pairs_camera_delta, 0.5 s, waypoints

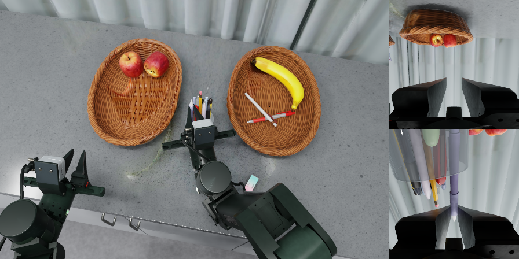R -6 -47 704, -22 -94 25, -97 18 -16, 9. L -258 57 652, 14 -80 59, -99 -12 6, 25. Camera 775, 1 -43 -90

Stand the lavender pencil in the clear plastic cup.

R: position x=+0 y=+9 z=+20 rotation rx=+0.0 ry=+0.7 rz=+0.7 grip=-9 | L: position x=+0 y=+0 z=+0 rotation rx=-0.1 ry=+0.0 rz=+0.0 grip=+1
